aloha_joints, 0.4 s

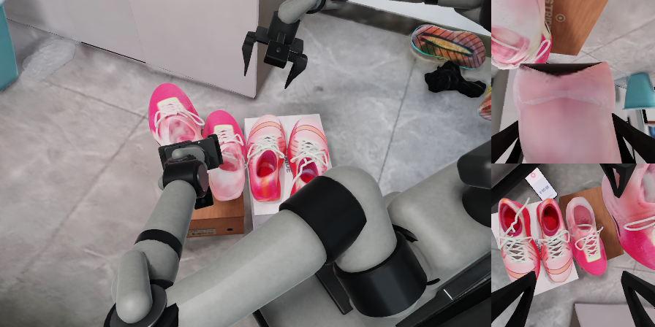R joints -89 29 -77 -75 22 -18 -71, 468 16 449, -12 37 -92, 66 72 21, 89. L joints -37 86 -51 -132 -97 -18 -24, 456 225 333, 72 -15 -68, 22 98 2, 80. Camera -66 379 1077, 48 -28 -83, -50 -87 0
[-0.651, 1.505, -0.898, -2.305, -1.688, -0.310, -0.423, 0.89, -1.556, 0.512, -1.344, -1.317, 0.383, -0.316, -1.247, 0.99]

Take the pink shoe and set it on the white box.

[-0.683, 1.403, -0.869, -2.491, -1.860, -0.557, -0.432, 0.61, -1.556, 0.512, -1.344, -1.317, 0.383, -0.316, -1.247, 0.99]
